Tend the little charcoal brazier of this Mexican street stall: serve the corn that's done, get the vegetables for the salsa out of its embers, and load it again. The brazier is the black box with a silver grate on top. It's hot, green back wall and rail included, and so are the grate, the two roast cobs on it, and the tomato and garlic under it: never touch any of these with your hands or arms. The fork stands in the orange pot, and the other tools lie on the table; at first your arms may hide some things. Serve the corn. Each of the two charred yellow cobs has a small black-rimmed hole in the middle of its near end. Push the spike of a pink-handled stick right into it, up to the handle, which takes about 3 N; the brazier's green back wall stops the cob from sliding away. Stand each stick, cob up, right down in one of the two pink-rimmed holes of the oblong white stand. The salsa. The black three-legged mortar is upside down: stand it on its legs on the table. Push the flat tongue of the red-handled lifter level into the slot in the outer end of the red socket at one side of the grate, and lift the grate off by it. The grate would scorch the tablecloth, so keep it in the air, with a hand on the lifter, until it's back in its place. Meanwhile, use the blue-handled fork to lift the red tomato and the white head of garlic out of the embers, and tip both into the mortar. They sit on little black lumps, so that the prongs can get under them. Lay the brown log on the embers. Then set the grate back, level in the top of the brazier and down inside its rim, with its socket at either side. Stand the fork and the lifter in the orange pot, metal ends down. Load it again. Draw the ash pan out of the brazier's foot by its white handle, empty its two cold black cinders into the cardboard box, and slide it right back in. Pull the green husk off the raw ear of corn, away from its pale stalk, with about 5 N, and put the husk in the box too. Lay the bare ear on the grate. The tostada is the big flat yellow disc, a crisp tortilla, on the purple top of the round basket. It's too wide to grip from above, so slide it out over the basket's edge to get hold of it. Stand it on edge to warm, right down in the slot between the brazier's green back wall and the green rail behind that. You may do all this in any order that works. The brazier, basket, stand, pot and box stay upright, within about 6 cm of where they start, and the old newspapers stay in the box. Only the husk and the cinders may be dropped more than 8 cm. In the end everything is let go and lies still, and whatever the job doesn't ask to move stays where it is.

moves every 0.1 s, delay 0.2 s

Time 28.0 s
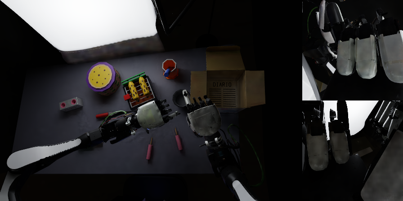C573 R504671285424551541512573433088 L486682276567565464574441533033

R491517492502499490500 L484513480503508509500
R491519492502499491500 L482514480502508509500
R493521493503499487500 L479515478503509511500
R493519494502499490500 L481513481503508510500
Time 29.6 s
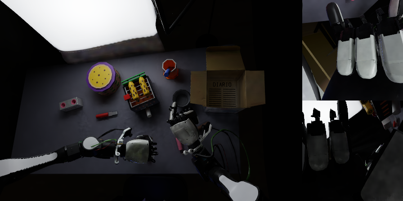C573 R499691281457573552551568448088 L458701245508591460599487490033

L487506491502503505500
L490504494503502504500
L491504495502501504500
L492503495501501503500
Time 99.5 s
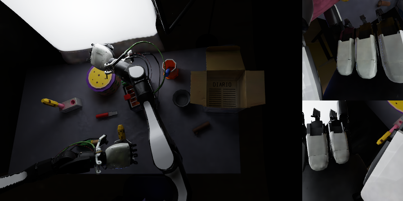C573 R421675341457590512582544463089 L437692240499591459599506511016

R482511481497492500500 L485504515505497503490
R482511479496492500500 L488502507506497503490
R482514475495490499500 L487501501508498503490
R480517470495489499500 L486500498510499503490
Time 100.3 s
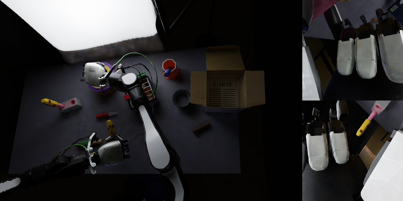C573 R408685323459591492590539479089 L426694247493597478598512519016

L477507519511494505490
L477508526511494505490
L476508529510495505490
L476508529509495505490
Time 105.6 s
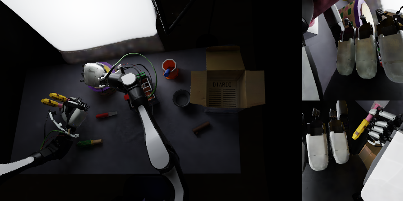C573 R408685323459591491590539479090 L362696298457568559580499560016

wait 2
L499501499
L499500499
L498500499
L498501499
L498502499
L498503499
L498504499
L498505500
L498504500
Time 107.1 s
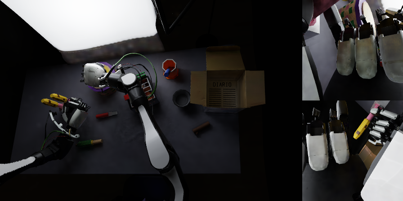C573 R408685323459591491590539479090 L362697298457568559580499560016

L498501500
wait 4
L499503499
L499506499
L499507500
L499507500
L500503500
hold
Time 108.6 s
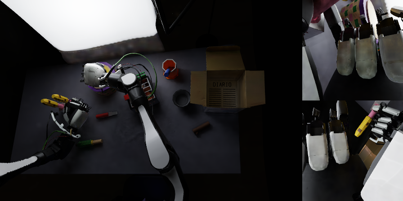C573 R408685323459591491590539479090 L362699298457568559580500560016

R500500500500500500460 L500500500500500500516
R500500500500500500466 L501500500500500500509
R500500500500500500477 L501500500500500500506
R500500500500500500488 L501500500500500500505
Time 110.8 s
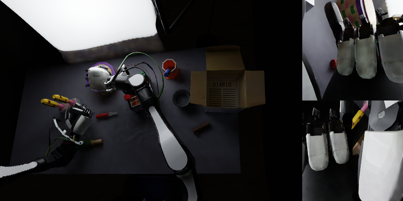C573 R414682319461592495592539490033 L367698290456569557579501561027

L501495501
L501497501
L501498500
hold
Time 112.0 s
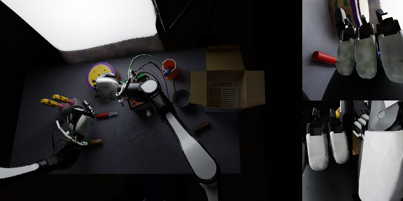C573 R426678310463593506593536508033 L374697288465579551574490566081

R532506474506496497500 L517503494495496489506
R530509472506496497500 L517503494495496489505
R529512470506496496500 L519504494495496488500
R527514470505496495500 L518503494495496489500
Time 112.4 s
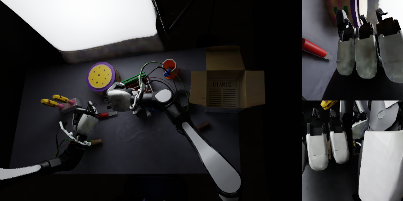C573 R436679303465593513593533517033 L379698286474585545569484571087

R527515471506496495500 L519503493495496488500
R528516472508497494500 L520504492494496487500
R527517473507497494500 L519504493495496489500
R526521475507497493500 L520503493494496488500
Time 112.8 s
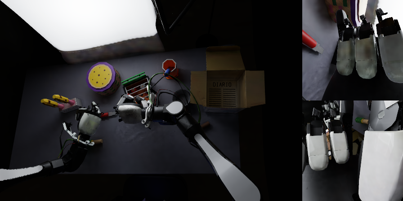C573 R447683292469592523593524528033 L386699284486592538560477576088

R526525477508498492500 L522503492494495486500
R520522482505499493500 L518501494495496489500
R516526481503498493500 L518502494495497490500
R513529481504497492500 L518502494495496489500
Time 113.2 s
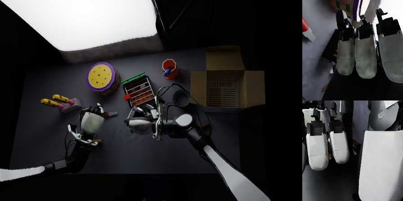C573 R456691284476591534593512534033 L392700282500595531551474582088

R512533479503497492500 L518502494495496489500
R508521486501499495500 L522502492494495487500
R503510493 L525502492493494484500
R500503498 L526501491493494484500
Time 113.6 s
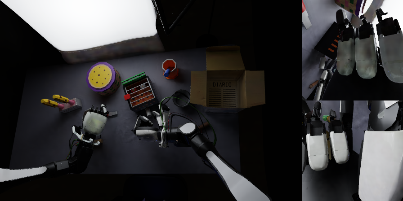C573 R461700278483590540593501537033 L399701280512596525542472586088

R499501499 L523501492494495487500
L519501494495496489500
L512501497498498494500
L509500497498499495500
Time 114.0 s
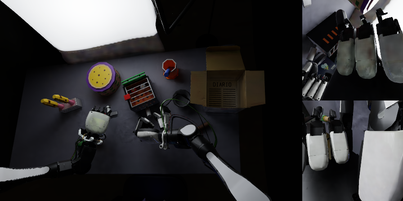C573 R461701277484591539593501537033 L407701277529594519529472592088

L509500497497498495500
L509500497497498495500
L510500497498498495500
L510501496498499495500
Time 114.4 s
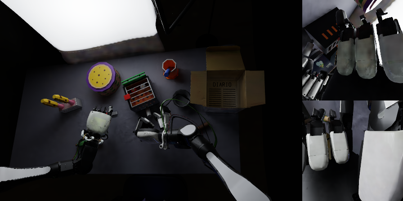C573 R461701277484591539593501537033 L410701276535592517524473593088

L510500496498499495500
L508500497498499496500
L505500499499499497500
L503500499
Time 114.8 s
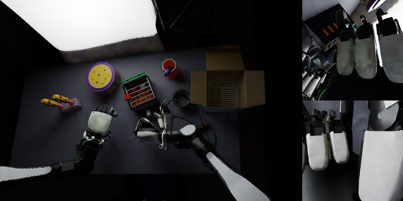C573 R461701277484591539593501537033 L413702275541590516521474594088

hold
hold
hold
R499506504
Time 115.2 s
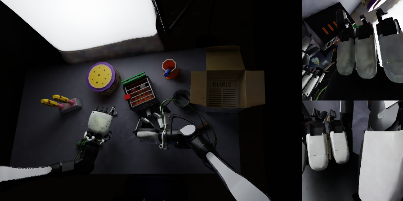C573 R461701277484591539593501537033 L414701275542589516520474594088

R497510508
R497511510
R499508507
R499506506
R499506505
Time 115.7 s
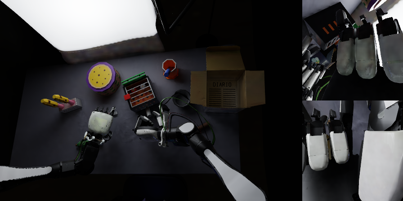C573 R460704280484591539593501537033 L414702275542589516520474594088

R499507506
R499507506
R499507506
R499506505
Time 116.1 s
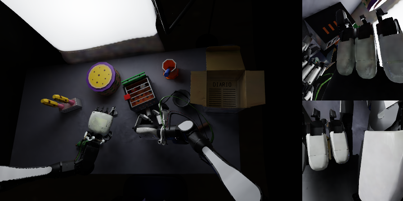C573 R459706282483591539593501537033 L414702275542589516520474594088

R500504503
R501502502
R501501501
R502501501
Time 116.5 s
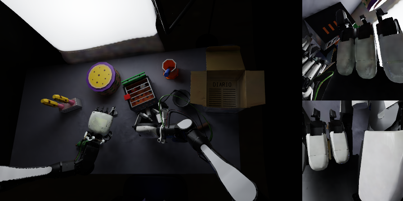C573 R458707283483591539593501537033 L414702275542589516520474594088

hold
R502501501
hold
hold
hold
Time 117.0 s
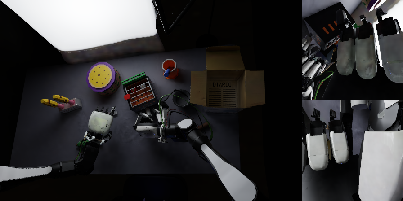C573 R459708283484591539593501537033 L414702275542589516520474594088

R500500500500499500469
R500500500500499500469
R500500500500500500482
R500500500500500500486
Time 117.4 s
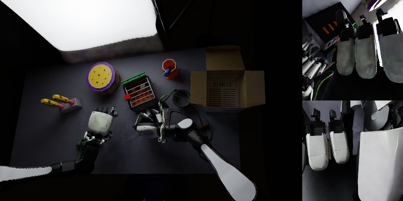C573 R459708283483591539593501537019 L414702275542589516520474594088

R500500499500500500486
R500500500500500500486
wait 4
R504500489
R508500478
R513500466
R515500462
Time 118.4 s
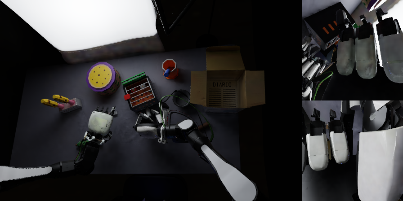C573 R459708282483590540593501537017 L414702275542589516520474594088

R516500460
R511500473
R511498475
R511495473
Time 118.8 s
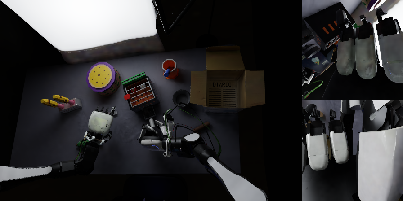C573 R464708269483590539593501537017 L414702275542589516520474594088

R509481477
R507469485
R503452501504503502490
R501443511509505504490
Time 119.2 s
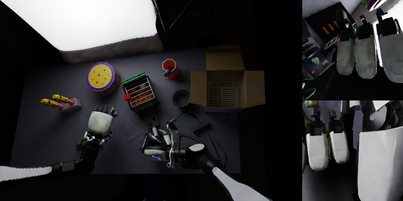C573 R468705260484591537593501538017 L414702275542589516520474594088

R501438512511507506490
R501436511511509506490
R505445511509511504490
R508454512506513503490
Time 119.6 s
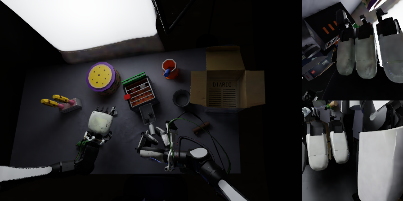C573 R467689262482588545594503533017 L414702275542589516520474594088

R513472515502515501490
R516484518500517499490
R519495520497518498490
R519498521496519498490
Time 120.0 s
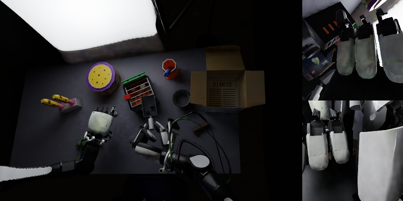C573 R470672267488584553599505514017 L414702275542589516520474594088

R520492521498519499490
R521486520499519500490
R522480516500519501490
R525476515500520502490
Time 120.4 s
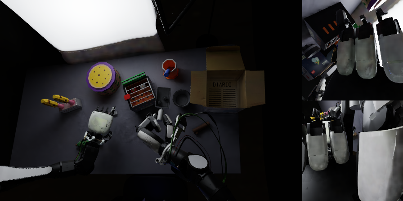C573 R478672274502587549599503490017 L414702275542589516520474594088

R528480513499520502490
R530485513498520501490
R531490511496520501490
R531492510495519502490
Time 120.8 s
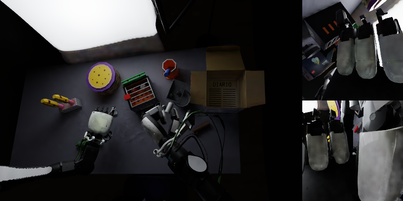C573 R488665281514589544592504462017 L414702275542589516520474594088

R532489507496519503490
R534486506497520503490
R535487503496519504490
R536488501495519504490
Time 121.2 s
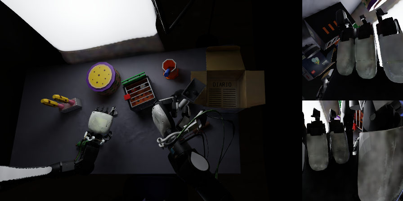C573 R499663283521592532579503439017 L414702275542589516520474594088

R534490501493517506490
R530492502492515508490
R522489505491509512490
R516487508490504515490
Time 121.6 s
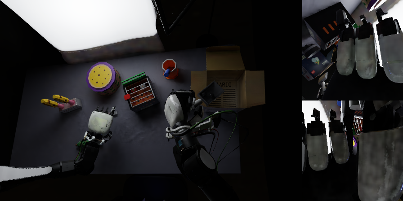C573 R511660283521596517563500422017 L414702275542589516520474594088

R512485510491502517490
R513485511491502517490
R513486511490502517490
R512487511489502517490
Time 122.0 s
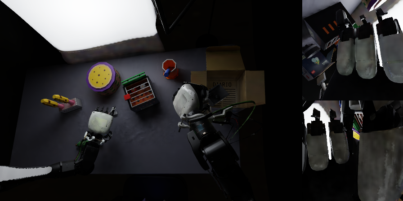C573 R516656285502600501560499420017 L414702275542589516520474594088

R513488511489502517490
R513489511489501517490
R515491513489501517490
R517492514489501517490
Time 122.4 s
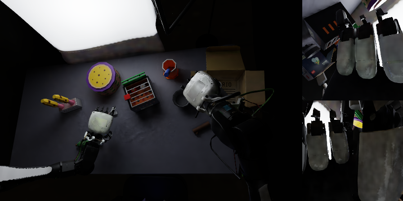C573 R520653287480597485559500420017 L414702275542589516520474594088

R518493514489501516490
R516494512490502515490
R511495510492502511490
R509496508494501509490
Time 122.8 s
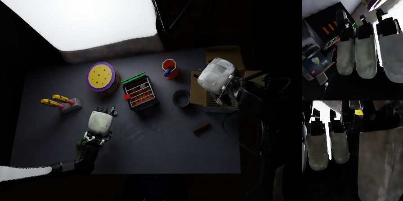C573 R525650292460587471559500420017 L414702275542589516520474594088

R507496507495500508490
R507496507495500508490
R507496506495501507490
R505497505496501505490
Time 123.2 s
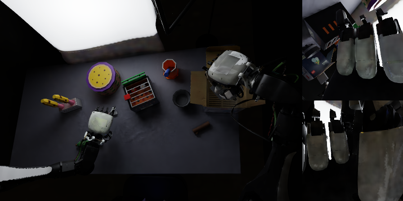C573 R528650294451580465559500419017 L414702275542589516520474594088

R504497505496500506490
R504496505496500507490
R503497503496501504490
R501499502
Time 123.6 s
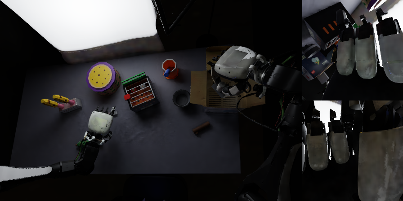C573 R530648296444573460559501419017 L414702275542589516520474594088

R499499501
hold
hold
hold
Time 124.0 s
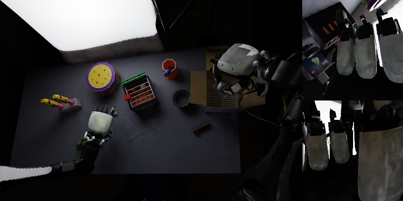C573 R531648297442570459558500419017 L414702275542589516520474594088

R497487500501499500490
R496474501502499499490
R480471504506496496490
R465475507510494493490
R458484503511492490490
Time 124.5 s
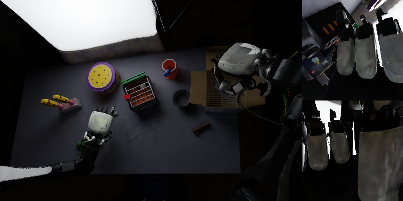C573 R532646296444571458558497419017 L414702275542589516520474594088

R460493498510493489490
R463499495509494489490
R463502494509494490490
R462504495509494490490
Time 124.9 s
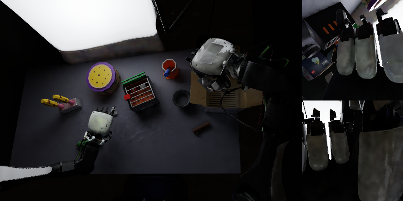C573 R516638297455582464565502424017 L414702275542589516520474594088

R461506494509494490490
R475504495505495494490
R476508495506496494490
R474514496508497492490
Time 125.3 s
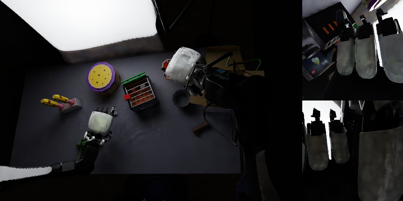C573 R502639295468590471571502429017 L414702275542589516520474594088

R466517492509495491490
R466520488509494492490
R469523488511495493490
R473528486510496493490
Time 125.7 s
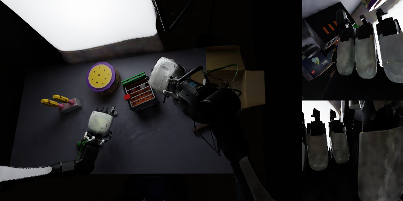C573 R493643294477595478573502432017 L414702275542589516520474594088

R483518489506497495490
R484518486506496496490
R483521485510495495490
R480528479510494495490
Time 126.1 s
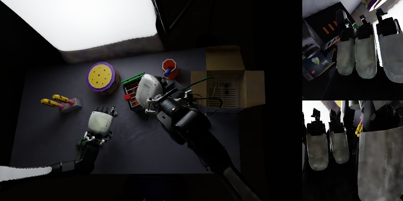C573 R483651289486599489577504436017 L414702275542589516520474594088

R478529474510492495490
R479527474511490494490
R483521478508492496490
R485521477509490496490
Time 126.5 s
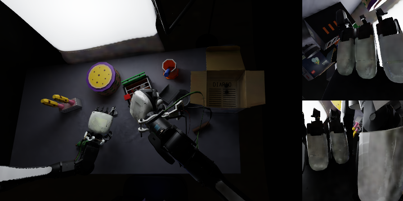C573 R476660283494600504582507444017 L414702275542589516520474594088

R486521477512488495490
R490522470511486496490
R492521465510484496490
R499515464509484497490
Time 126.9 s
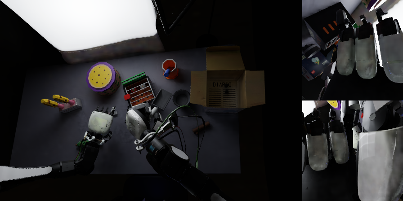C573 R471668276499598519590509457017 L414702275542589516520474594088

R503512462508484497490
R503510463506483497490
R503509466505483497490
R504512475504483497490
